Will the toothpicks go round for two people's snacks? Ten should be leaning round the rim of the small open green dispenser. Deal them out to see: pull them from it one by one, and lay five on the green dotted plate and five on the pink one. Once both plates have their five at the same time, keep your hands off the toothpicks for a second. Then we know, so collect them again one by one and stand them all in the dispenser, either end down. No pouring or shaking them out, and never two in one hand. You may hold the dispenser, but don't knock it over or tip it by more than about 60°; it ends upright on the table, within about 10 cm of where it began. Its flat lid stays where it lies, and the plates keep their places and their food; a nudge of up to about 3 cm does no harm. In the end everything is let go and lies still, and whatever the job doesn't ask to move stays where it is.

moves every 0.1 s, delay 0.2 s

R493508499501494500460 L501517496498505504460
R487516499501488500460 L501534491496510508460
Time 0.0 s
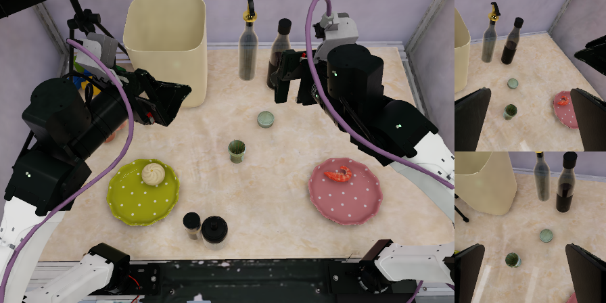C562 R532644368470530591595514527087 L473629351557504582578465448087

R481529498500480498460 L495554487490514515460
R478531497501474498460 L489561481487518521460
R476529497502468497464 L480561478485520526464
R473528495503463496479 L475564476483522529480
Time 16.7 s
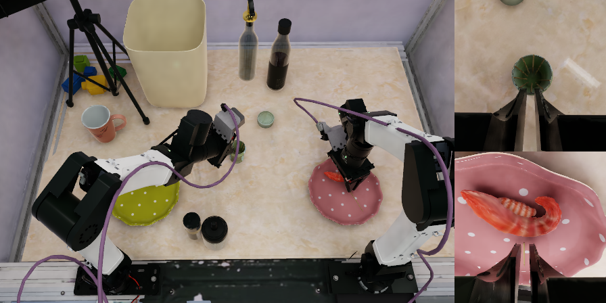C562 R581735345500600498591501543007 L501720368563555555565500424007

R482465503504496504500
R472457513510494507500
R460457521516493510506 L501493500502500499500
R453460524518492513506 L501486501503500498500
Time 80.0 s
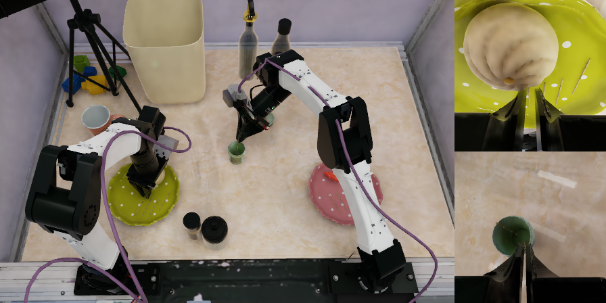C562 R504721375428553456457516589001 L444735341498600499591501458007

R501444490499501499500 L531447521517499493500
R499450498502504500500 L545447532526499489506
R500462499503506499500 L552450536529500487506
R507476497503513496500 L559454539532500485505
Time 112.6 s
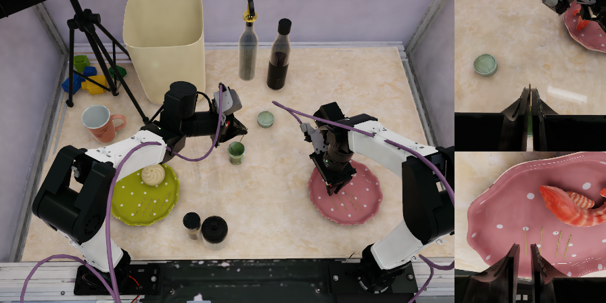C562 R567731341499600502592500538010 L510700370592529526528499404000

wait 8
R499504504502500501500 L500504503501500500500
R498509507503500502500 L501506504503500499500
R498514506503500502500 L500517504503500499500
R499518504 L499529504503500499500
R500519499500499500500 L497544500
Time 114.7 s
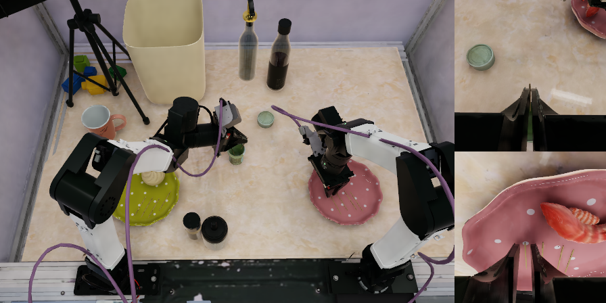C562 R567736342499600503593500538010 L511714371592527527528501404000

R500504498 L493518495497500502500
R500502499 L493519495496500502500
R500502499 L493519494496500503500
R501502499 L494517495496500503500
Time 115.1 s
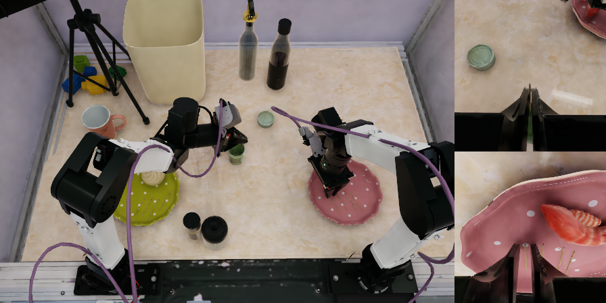C562 R567737342499600503593500538010 L511714371593526527528502404000

R500502499 L495511497
R500502499 L497504499
R500502499 L498503499
R500502499 L500502498
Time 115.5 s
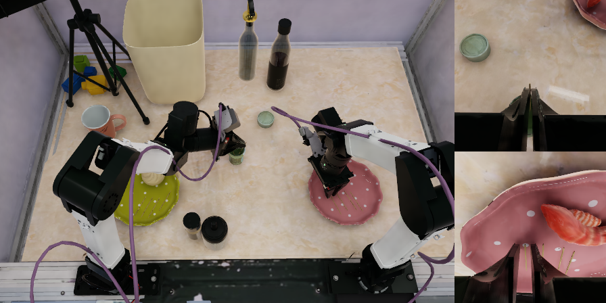C562 R567737342499600503593500538010 L509718370592529527528500404000

R500502499 L500502498
R500502499 L500502498
R500502499 L500501498
R500502499
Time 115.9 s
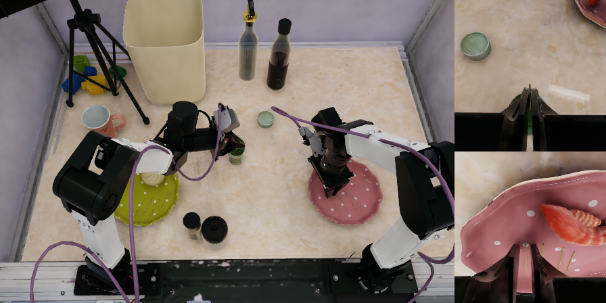C562 R567737342499600503593500538010 L509718370592529526528499404000

R500502500
R500502499
R500502499
R500502499500500500490 L501499500501500499514
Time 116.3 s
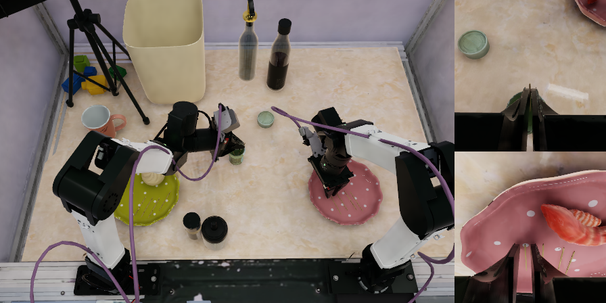C562 R567737342499600503593500538010 L509718370592530526528499404000

R500502499500500500490 L501499500501500499510
R499502499500500501495 L501499500501500499509
R498502499 L501498501
R499502499 L501497502
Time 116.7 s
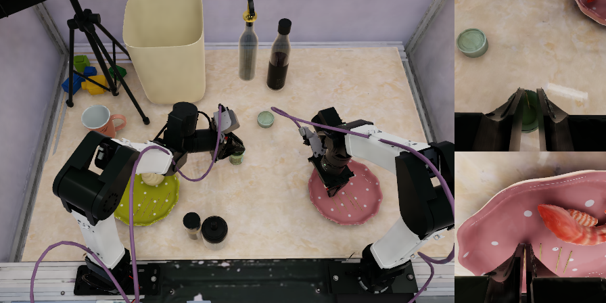C562 R567737342500600503592499538001 L509719369592530526528498404011

R498502499 L501497502
R498502498 L501498501
R498502498
R498502498 L501494501501500499500
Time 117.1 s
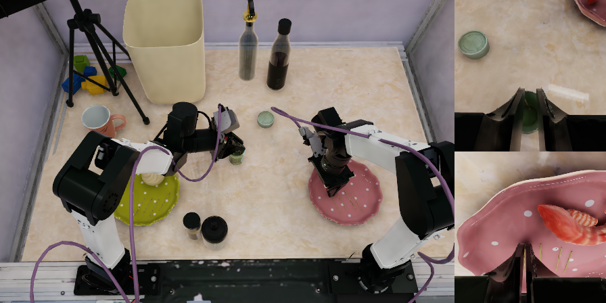C562 R567737342500600503592499538001 L509718370592529526528500404011

R498502499 L500488501502500499500
R500493494497500501500 L493492498499497504500
R501485489495500500500 L487495495495495508500
R497468491497498501500 L474495489493490515500
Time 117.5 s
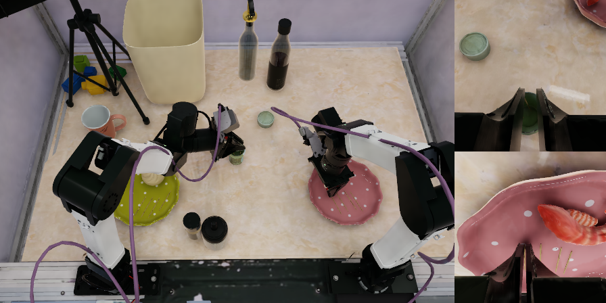C562 R567737342500600503592499538001 L509718370592529526528500404011

R493452495500497502500 L464495486492486521500
R480439511510493505500 L452498481490482527500
R469434520517489508500 L442504476487479531500
R455436523522483512500 L434512470483477535500
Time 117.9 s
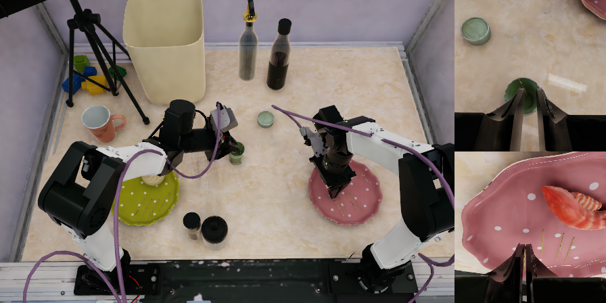C562 R566729342499600503592500539001 L503714366585541532536498407011

R448440524524480514500 L429515466481475537500
R440441527527477518500 L426513464479475537500
R432439534531475522500 L426507465478474536500
R424440539534473527500 L426503466477474534500
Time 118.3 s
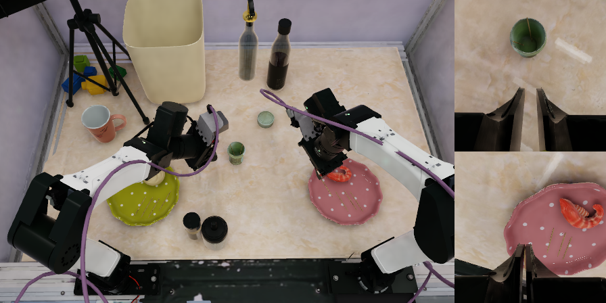C562 R553714348485597521583501555001 L485717358562568539555498416011

R419440541536471531500 L426503466476473532500
R417442539535470535500 L427504467475474529500
R417442537534469537500 L428504469475474527500
R422448532531470537500 L434506473476476523500
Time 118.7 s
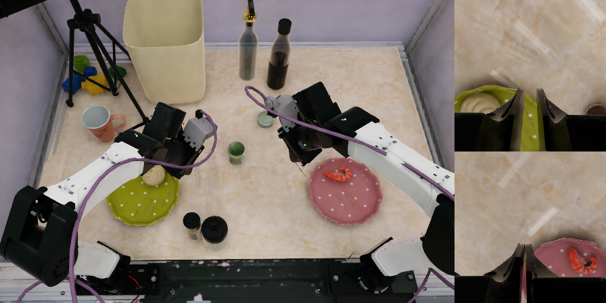C562 R533704357456582537567502575001 L468718349532589532572499430011

R425453528529470536500 L440510475476478521500
R431465525525472534500 L448513477478481517500
R437475523522474532500 L455512480481484514500
R448485520517478528500 L466507487487488511500
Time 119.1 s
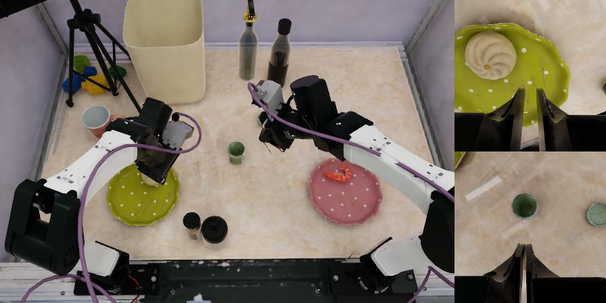C562 R514697365425555537546502589001 L452723344511598516585499447011

R457488518515482524500 L475504492491491508500
R469490515511487519500 L484507496495495506500
R480492512508492514500 L489512498498496505500
R489489509505496510500 L491513494497498505500
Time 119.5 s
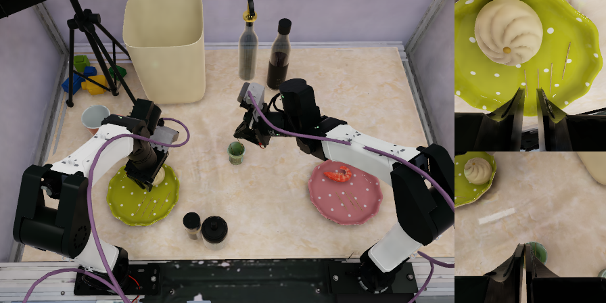C562 R501702369411537525528503596001 L445726342505600507590499456011

R495488506504498506500 L491515489496498505500
R497486504503499505500 L491509490496498505500
R498486504503499504500 L491504492497498505500
R498487504503500504500 L492500494497498505500
